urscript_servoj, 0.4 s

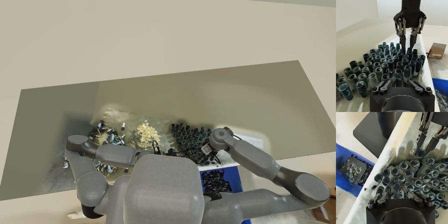R joints 59 16 -103 130 0 -10 -76, 297 -260 82, 0 0 -100, 71 70 0, 29. L joints 11 -50 69 -126 -57 24 -28, 282 -140 56, 34 -77 -53, -91 -41 0, 22. Camera 31 -38 1190, 42 3 -91, 10 -99 2
servoj([1.0360, 0.2779, -1.8026, 2.2676, 0.0006, -0.1829, -1.3186]) # right
rq_move(172) # right
servoj([0.1889, -0.8668, 1.1990, -2.2008, -1.0003, 0.4244, -0.4904]) # left
rq_move(192) # left

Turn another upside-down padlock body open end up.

servoj([1.0384, 0.2830, -1.8122, 2.2665, 0.0007, -0.1843, -1.3087]) # right
servoj([0.1865, -0.8684, 1.2012, -2.1955, -1.0026, 0.4254, -0.4899]) # left
rq_move(255) # left
